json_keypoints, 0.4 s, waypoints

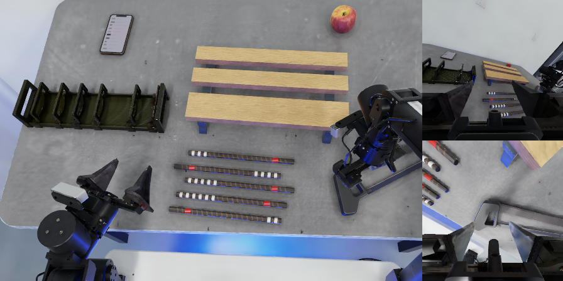R 263 -254 58, -19 5 -98, 55 -82 -14, 77. L 220 236 195, 91 -37 -17, -30 -88 36, 90. Camera -16 0 863, 41 10 -91, 5 -99 -9
{"right": {"points": [285.6, -259.9, 175.4, 236.6, -214.4, 64.6, 289.7, -294.2, 50.7]}, "left": {"points": [110.7, 280.4, 214.5, 203.9, 186.8, 214.4, 236.6, 284.3, 174.7]}}

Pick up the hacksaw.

{"right": {"points": [282.0, -236.0, 174.5, 246.4, -191.5, 58.1, 263.1, -288.0, 57.3]}}
